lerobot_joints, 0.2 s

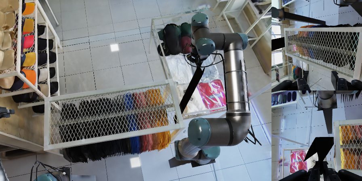R joints 79 -87 72 -65 -103 -6, 457 -494 1028, -22 -19 -96, 4 98 -20, 9. L joints 107 -104 94 -75 -130 17, 360 550 1045, 13 -64 -76, 1 76 -64, 49. Camera -63 -19 2039, 39 -8 -92, -20 -98 0
{"right_j1.pos": 79.3, "right_j2.pos": -87.2, "right_j3.pos": 72.2, "right_j4.pos": -64.6, "right_j5.pos": -103.1, "right_j6.pos": -6.3, "right_grip.pos": 11, "left_j1.pos": 107.5, "left_j2.pos": -104.0, "left_j3.pos": 94.1, "left_j4.pos": -75.2, "left_j5.pos": -130.5, "left_j6.pos": 16.6, "left_grip.pos": 56}

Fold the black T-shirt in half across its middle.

{"right_j1.pos": 79.0, "right_j2.pos": -86.8, "right_j3.pos": 71.4, "right_j4.pos": -64.1, "right_j5.pos": -101.7, "right_j6.pos": -7.0, "right_grip.pos": 1, "left_j1.pos": 107.5, "left_j2.pos": -104.0, "left_j3.pos": 94.1, "left_j4.pos": -75.2, "left_j5.pos": -130.5, "left_j6.pos": 16.6, "left_grip.pos": 57}
